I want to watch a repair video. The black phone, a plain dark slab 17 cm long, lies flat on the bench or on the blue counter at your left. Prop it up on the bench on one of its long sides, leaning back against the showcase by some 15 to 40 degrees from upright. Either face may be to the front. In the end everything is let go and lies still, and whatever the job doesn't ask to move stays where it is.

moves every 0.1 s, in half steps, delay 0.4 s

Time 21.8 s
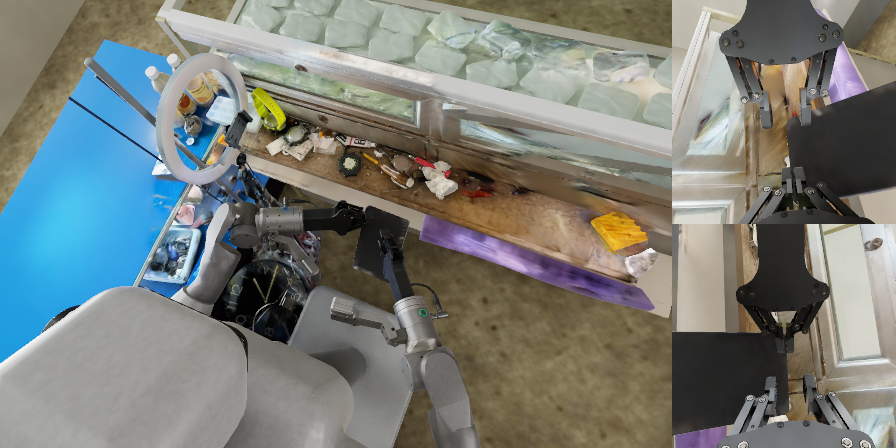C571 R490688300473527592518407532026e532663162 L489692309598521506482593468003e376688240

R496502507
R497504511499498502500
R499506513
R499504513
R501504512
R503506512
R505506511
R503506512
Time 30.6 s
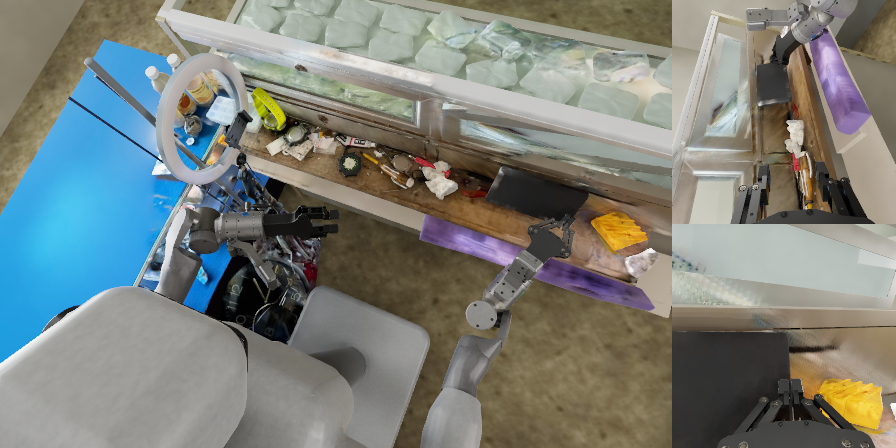C571 R584700308567478571569484429003e510686192 L470687307598521506482593468043e362681234

hold
R500496502
R500496502
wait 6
R500504500
R500508500
R500510500
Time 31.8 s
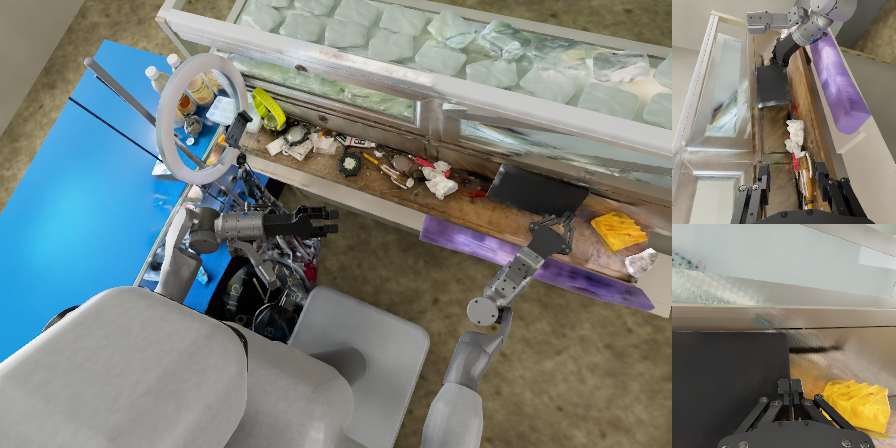C571 R584701310567477571569485430003e511686194 L470687307598521506482593468043e362681234

R498510500
R498510500
R500510500
R500512500
R500516498
R500500500500500500498
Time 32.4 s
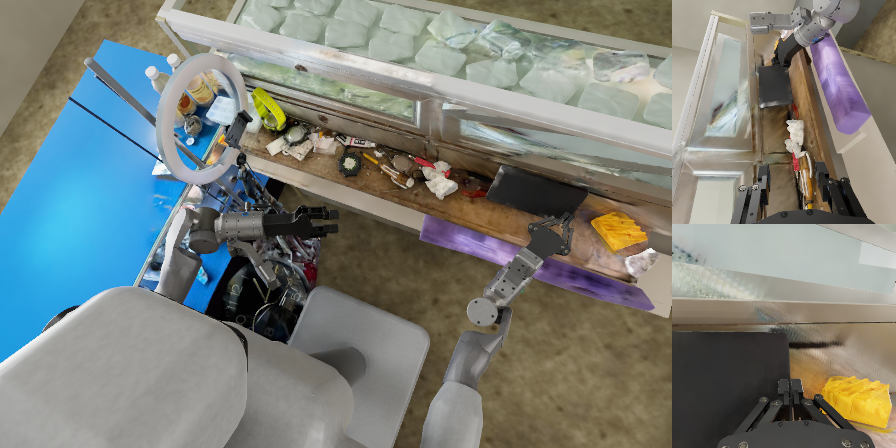C571 R584702310567477571569485430003e511686195 L470687307598521506482593468043e362681234

hold
hold
hold
hold
R500502500500500500514
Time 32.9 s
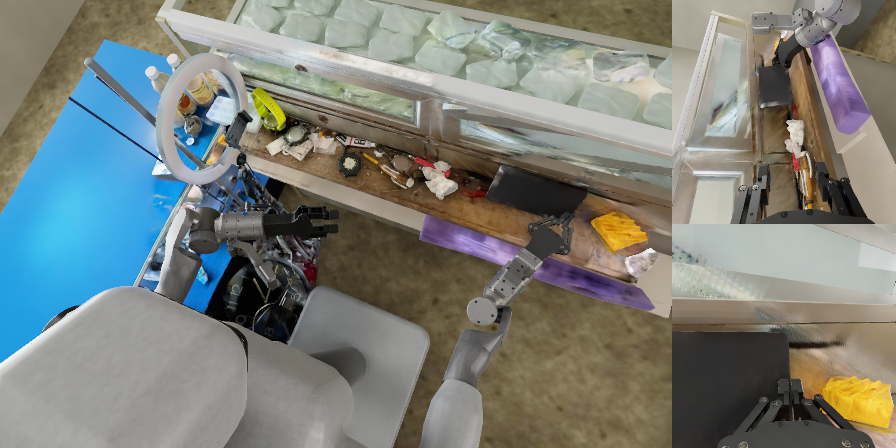C571 R584702310567476571569485429003e511686196 L470687307598521506482593468043e362681234

R500502500500500500514
R500502500500500500510
hold
hold
hold
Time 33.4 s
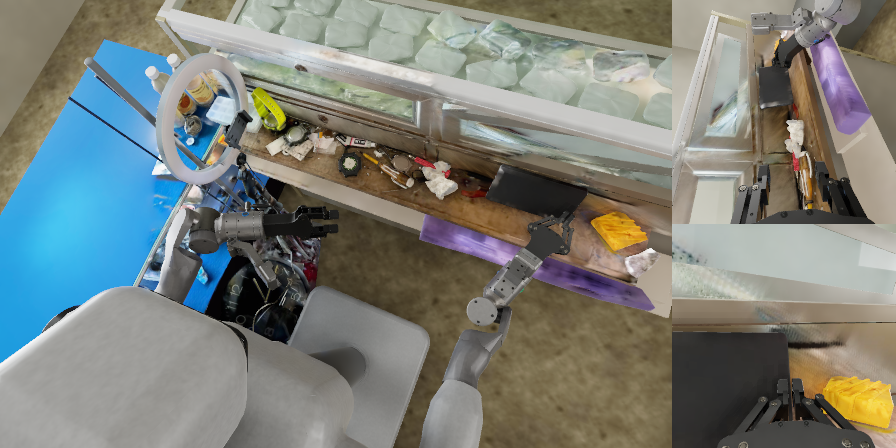C571 R584702310567476571569485430009e511686196 L470687307598521506482593468043e362681234

hold
R494498493500500500506
R486494487500500500506
R476488477500500500510
R468486471500500500507
R464486461498500500519
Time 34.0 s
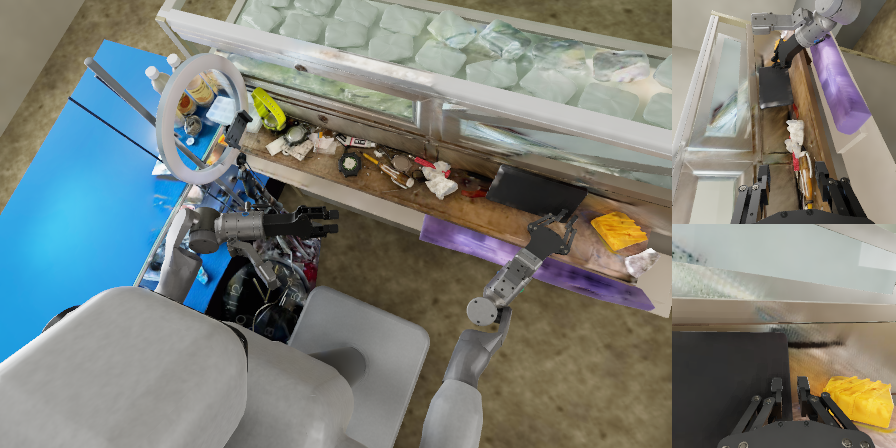C571 R584702310566476571569485430016e511686195 L470687307598521506482593468043e362681234

R466488461498500500516
R471490464500500500509
R485496479
R487496482498500500515
R486494483500500500515
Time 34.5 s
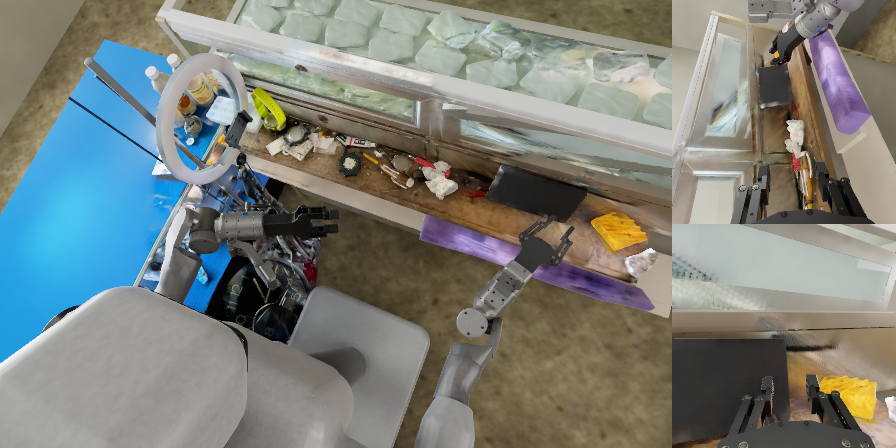C571 R577698304566475571570486430035e507686188 L470687307598521506482593468043e362681234

R485496481500502500509
R488496484e502494481
R491496488e506492482
R491498490
R491498488
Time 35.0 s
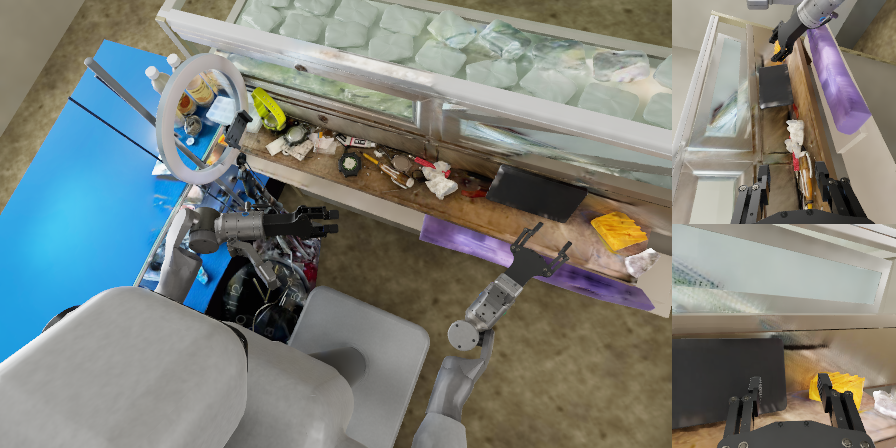C571 R573697298566475571570486430054e504684181 L470687307598521506482593468043e362681234

R491496488
R494498491
R497500497
hold
hold
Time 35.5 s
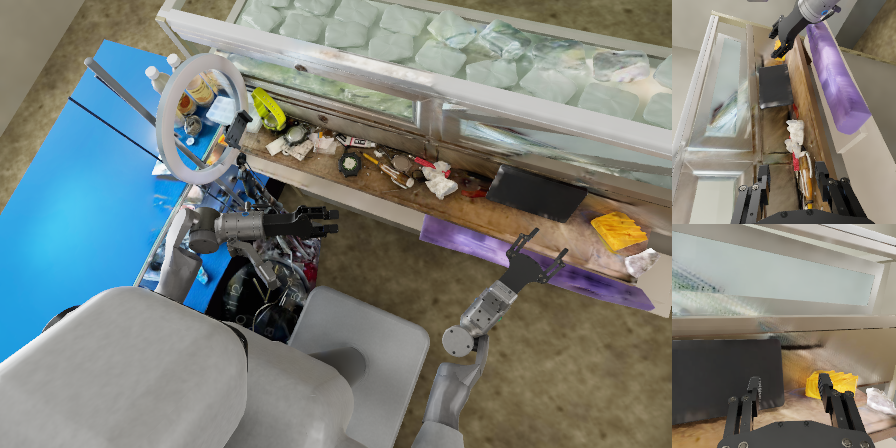C571 R571696295567475570569486429055e504683178 L470687307598521506482593468043e362681234

hold
hold
hold
hold
hold
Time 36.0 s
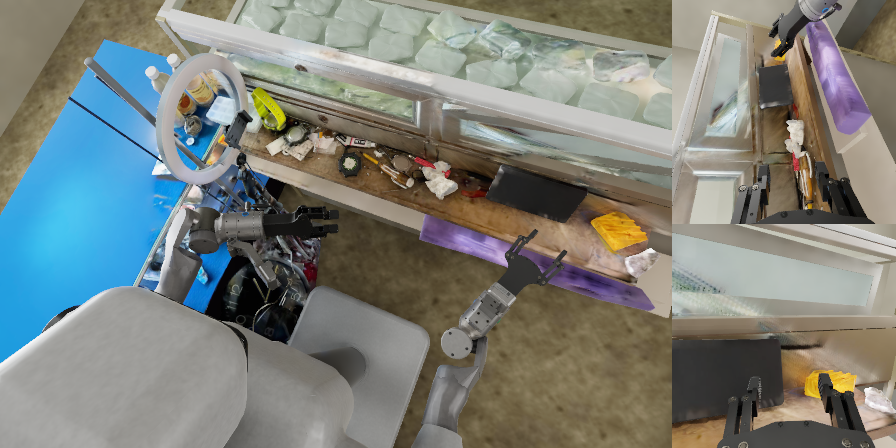C571 R570695295567475570569486429055e503682177 L470687307598521506482593468043e362681234

hold
hold
hold
hold
hold
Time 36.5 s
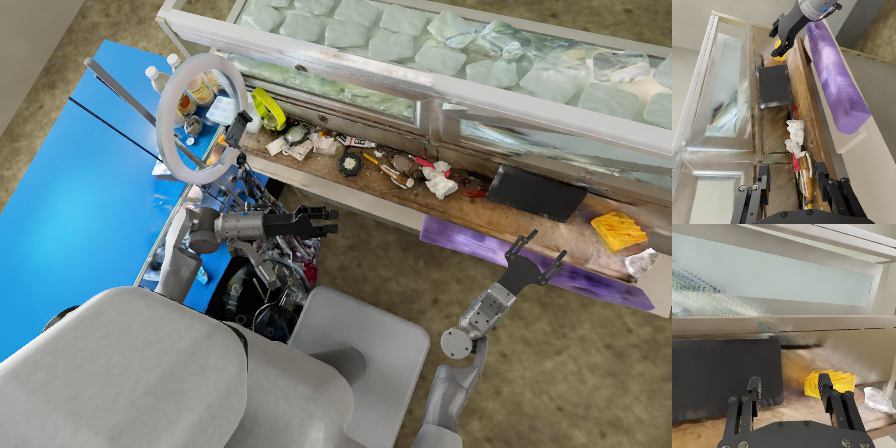C571 R570695295567476570569486429055e503682177 L470687307598521506482593468043e362681234

hold
hold
hold
hold
hold
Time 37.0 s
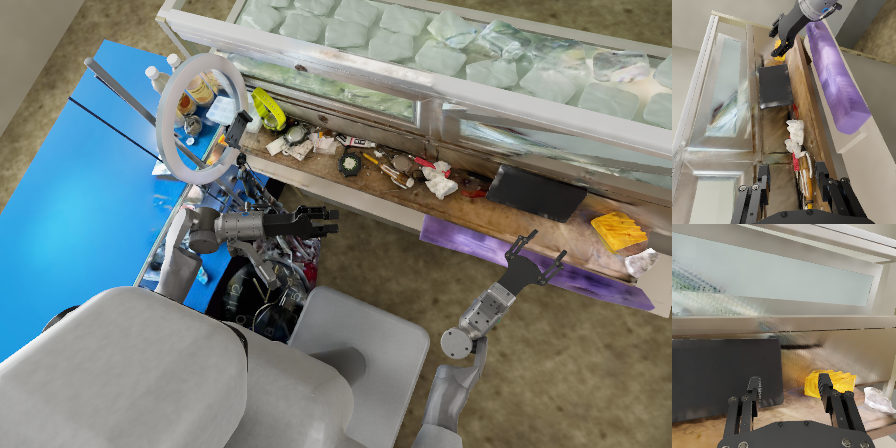C571 R570695295567476570569486429055e503682177 L470687307598521506482593468043e362681234

done
